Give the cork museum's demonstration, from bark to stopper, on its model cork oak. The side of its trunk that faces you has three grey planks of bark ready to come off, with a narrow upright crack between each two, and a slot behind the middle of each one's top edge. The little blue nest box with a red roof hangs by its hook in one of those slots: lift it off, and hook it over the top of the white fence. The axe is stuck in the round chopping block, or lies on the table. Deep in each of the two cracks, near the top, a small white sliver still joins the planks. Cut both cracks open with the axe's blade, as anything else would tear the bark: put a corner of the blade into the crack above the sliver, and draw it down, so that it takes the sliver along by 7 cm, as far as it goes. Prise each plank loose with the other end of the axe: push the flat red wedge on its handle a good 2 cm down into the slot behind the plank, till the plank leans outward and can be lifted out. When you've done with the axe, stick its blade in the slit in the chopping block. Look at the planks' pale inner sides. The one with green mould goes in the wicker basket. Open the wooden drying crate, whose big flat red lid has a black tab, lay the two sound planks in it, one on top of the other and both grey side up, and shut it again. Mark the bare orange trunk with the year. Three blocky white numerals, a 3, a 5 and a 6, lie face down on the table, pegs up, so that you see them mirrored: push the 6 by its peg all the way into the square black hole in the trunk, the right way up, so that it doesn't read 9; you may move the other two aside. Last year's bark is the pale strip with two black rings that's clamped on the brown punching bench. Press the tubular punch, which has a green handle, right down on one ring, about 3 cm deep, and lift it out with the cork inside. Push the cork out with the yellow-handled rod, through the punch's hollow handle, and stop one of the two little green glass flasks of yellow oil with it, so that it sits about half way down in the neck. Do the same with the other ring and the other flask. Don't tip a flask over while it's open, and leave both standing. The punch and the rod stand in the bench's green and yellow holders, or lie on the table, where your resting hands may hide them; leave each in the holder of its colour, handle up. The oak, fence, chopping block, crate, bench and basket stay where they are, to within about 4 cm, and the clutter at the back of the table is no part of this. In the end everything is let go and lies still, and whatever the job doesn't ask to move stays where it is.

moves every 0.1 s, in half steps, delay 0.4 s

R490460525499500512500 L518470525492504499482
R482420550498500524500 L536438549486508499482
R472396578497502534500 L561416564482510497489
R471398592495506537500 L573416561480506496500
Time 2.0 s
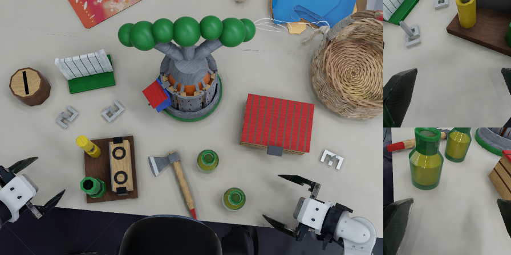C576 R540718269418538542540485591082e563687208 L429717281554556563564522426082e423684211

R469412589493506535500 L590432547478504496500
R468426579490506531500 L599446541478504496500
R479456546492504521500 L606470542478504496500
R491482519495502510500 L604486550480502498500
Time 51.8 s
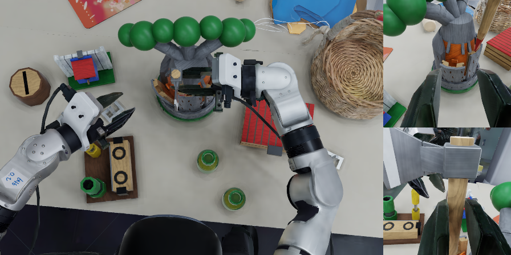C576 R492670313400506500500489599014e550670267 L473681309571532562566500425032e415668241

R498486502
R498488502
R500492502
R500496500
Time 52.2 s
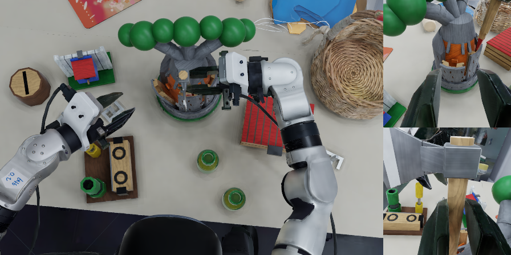C576 R494671313400507497496489599014e548669268 L473681309571532562566500425032e415668241

hold
hold
hold
hold
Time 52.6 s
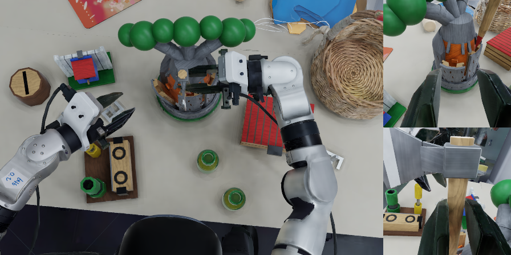C576 R494670313400507497496487599014e548668268 L473681309571532562566500425032e415668241

hold
R502508504
R503516508500502498490
R502514506
R500508502
R500514500
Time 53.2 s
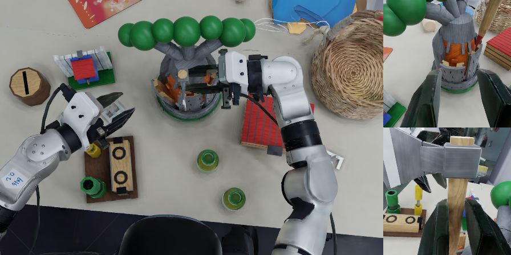C576 R494670313400507497496487599014e548668268 L473681309571532562566500425032e415668241

R500520502
R500528502
R500532500
R500528500
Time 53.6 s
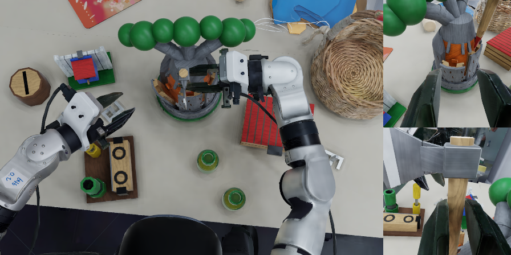C576 R494671314400506498497487599014e547669269 L473681309571532562566500425032e415668241

R500526500
R500524500
R500526498
R500526498
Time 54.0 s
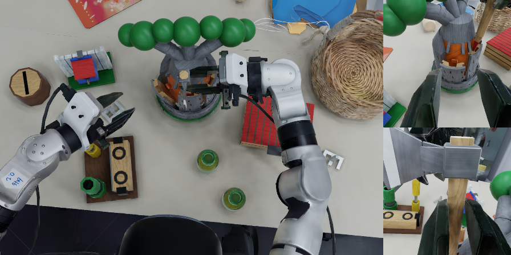C576 R494674314400506498497487599014e546670269 L473681309571532562566500425032e415668241

R498522498
R498518498
R500514498
R500514498
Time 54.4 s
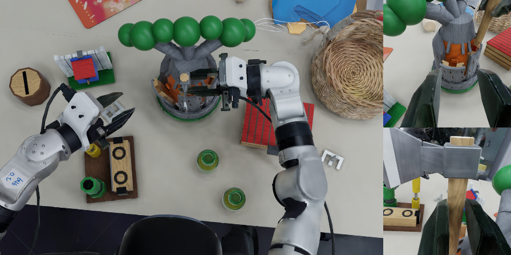C576 R494677314400506498497486599014e545671269 L473681309571532562566500425032e415668241

R500512498
R500512498
R500510500
R500508500
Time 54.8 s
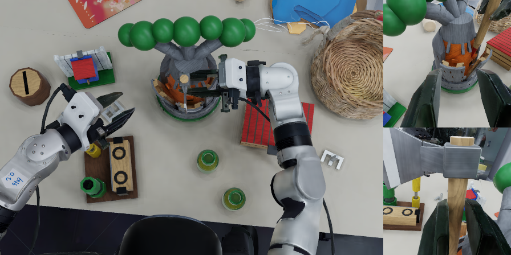C576 R494678314400506498497486599014e544672269 L473681309571532562566500425032e415668241

R500506500
R500504500
hold
R500482500
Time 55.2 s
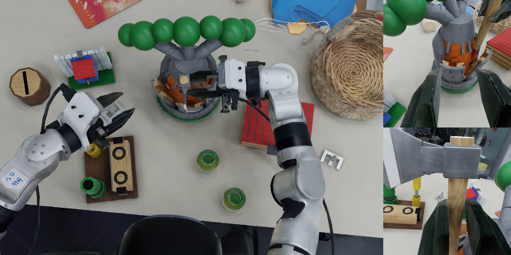C576 R494679314400507498497486599014e544672269 L473681309571532562566500425032e415668241

R500460500
R500440496
R498426496
R506428498496522504490
R514434497490546505490
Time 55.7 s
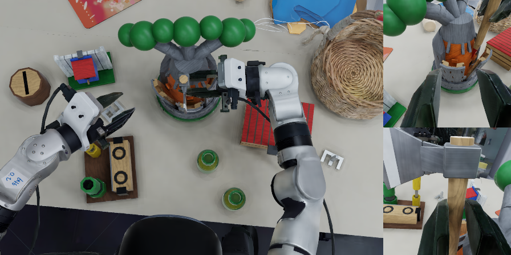C576 R494678314400508498497487599014e545671269 L473681309571532562566500425032e415668241

R522438504490568503490
R513436511490578505490
R520444525494588506490
R526452528499590508490
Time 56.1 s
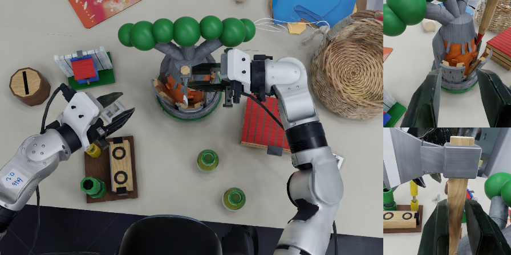C576 R497670315401511508507490599014e551668266 L473681309571532562566500425032e415668241

R534462529503592510490
R542466531505594510490
R548478528509596511490
R550488524511596513490
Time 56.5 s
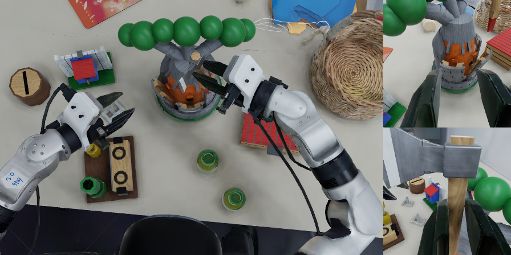C576 R501665319417515554554497584014e564666257 L473681309571532562566500425032e415668241

R550500520513596515490
R549512516515596513490
R541514509517596513490
R534514503517594511490
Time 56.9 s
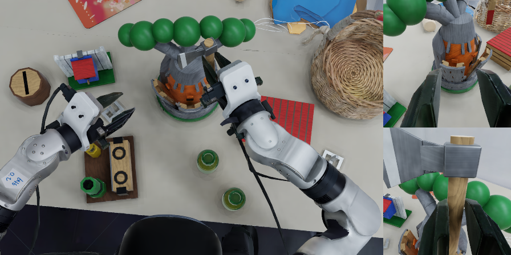C576 R506664324452514587588498548014e563669257 L473681309571532562566500425032e415668241

R524508496515582511490
R521506492513570507490e391546496
R516498495510544503490e429534489
R520490498508524501490
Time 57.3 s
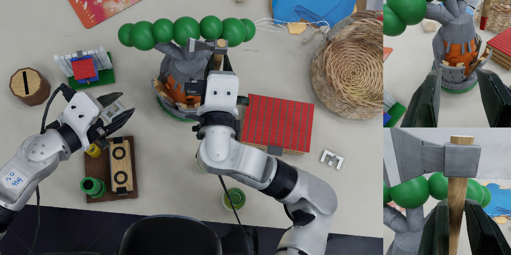C576 R512669326511507599599505488014e548679263 L473681309571532562566500425032e415668241

R516486503508508497490
R506488500506502502490
R504490500
R502490500
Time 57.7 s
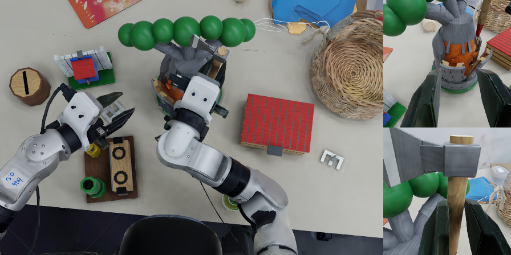C576 R513672325544505590589510456014e532686264 L473681309571532562566500425032e415668241

R502492500
R500494500
R498496500
hold
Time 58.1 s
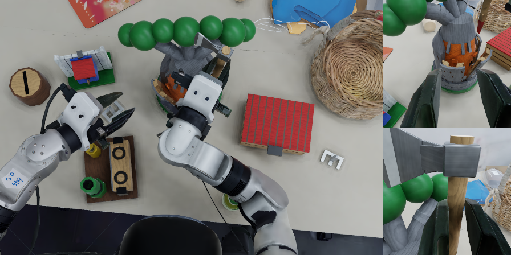C576 R515671325547503588588509453014e532686264 L473681309571532562566500425032e415668241

hold
hold
R496504500
R494510500502498502490
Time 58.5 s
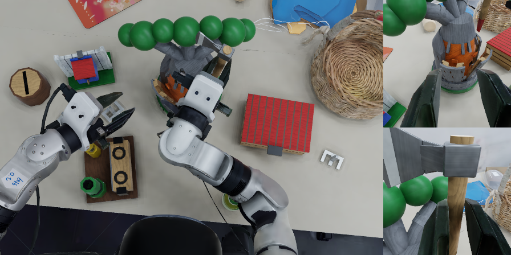C576 R515670325547502588587511453014e532686264 L473681309571532562566500425032e415668241

R492514501504498504490
R492514501e483522481
R496508500e483518485
hold
R506502502
R500512500
R498514500
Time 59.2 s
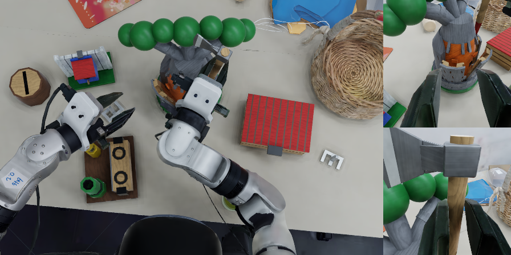C576 R514672325546502589588514454014e531688262 L473681309571532562566500425032e415668241

R496516500e483518481
R496518500e480522477
R500518500
R502512502
